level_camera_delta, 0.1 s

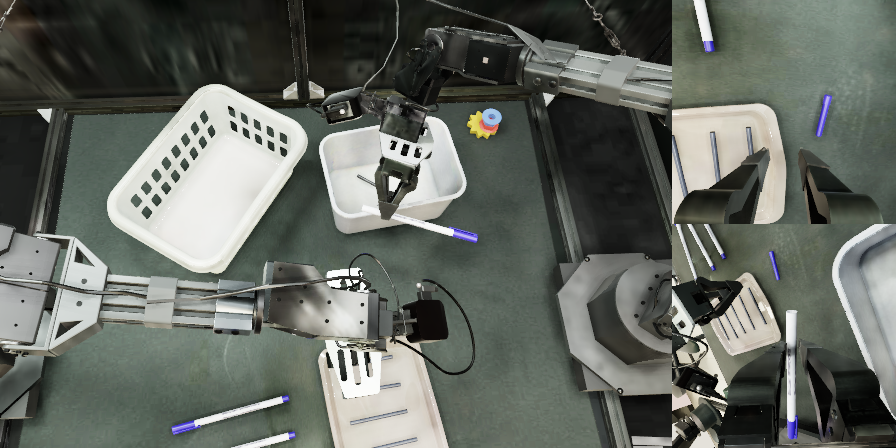R 73 639 297, -25 82 -52, 24 57 78, 8. L 9 725 143, -4 100 9, -15 -9 98, 21. Camera 796, 1 92 40, 100 -1 0

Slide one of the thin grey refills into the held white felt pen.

R500500500500500500492 L510514485491493497501
